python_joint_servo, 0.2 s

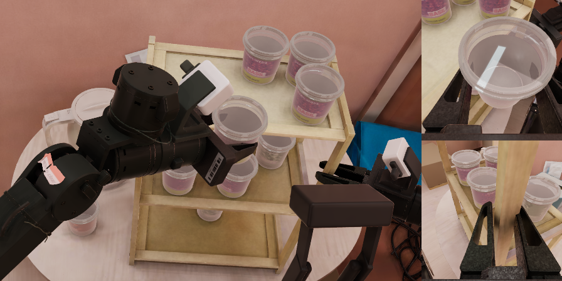R joints 37 59 -34 -21 17 -5, 215 -117 325, 58 80 -13, 81 -59 1, 21. L joints -51 76 -101 41 -9 4, 179 59 462, 46 -83 -33, -88 -48 0, 57. Camera -250 218 954, 64 -19 -75, -14 -98 13
right.servo_j([0.645, 1.027, -0.586, -0.364, 0.303, -0.092])
right.gripper.move(0.021)
left.servo_j([-0.896, 1.325, -1.757, 0.708, -0.151, 0.061])
left.gripper.move(0.057)

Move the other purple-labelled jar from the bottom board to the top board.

right.gripper.move(0.012)
left.servo_j([-0.835, 1.436, -1.916, 0.753, -0.176, 0.072])
left.gripper.move(0.047)
